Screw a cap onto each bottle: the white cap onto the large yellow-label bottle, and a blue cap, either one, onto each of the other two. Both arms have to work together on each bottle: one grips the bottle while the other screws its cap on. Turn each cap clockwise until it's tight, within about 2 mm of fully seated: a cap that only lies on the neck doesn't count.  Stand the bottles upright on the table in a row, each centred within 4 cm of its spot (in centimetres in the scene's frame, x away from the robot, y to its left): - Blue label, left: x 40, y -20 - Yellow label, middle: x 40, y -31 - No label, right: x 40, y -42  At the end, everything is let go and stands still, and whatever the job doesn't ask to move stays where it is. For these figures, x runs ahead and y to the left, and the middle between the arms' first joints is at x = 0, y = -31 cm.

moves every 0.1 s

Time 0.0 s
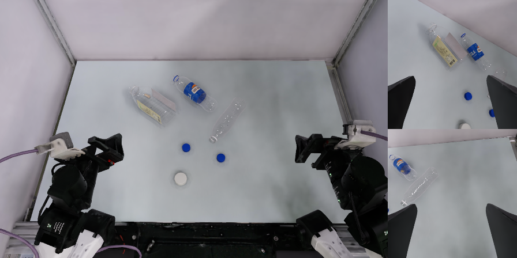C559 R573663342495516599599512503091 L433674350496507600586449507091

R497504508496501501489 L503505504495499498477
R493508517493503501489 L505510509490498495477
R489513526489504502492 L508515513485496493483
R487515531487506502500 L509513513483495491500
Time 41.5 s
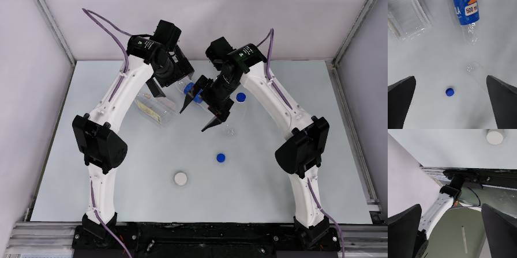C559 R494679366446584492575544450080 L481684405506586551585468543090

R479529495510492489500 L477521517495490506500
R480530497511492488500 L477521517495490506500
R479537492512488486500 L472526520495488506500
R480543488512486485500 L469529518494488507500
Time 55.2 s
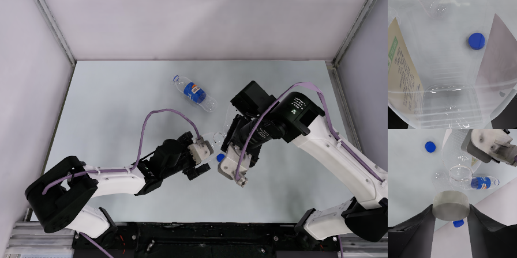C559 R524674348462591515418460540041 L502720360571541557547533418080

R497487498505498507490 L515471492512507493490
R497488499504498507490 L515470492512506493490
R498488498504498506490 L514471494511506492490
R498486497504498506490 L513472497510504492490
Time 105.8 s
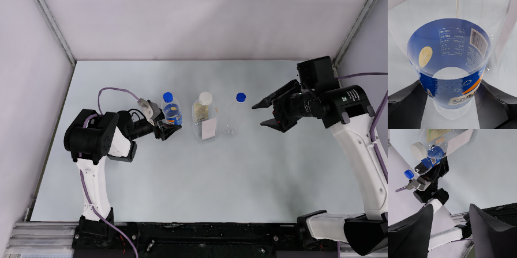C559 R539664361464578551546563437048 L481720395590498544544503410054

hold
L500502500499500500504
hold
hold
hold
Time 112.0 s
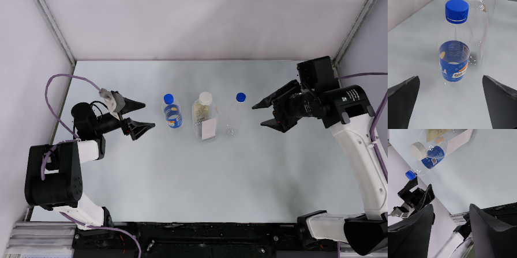C559 R539665361464578551546562437048 L460696385590498544544501410079

hold
hold
hold
hold
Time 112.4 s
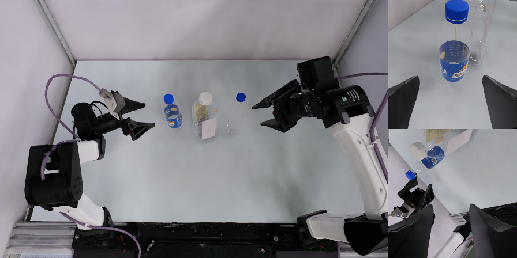C559 R539665361464578551546562437048 L460696385590498544544502410079

hold
hold
hold
hold
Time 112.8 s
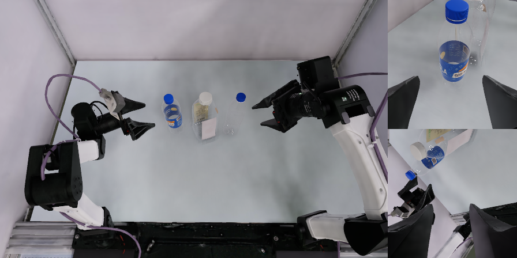C559 R539665361464578551546562437048 L460696385590498544544502410079

done
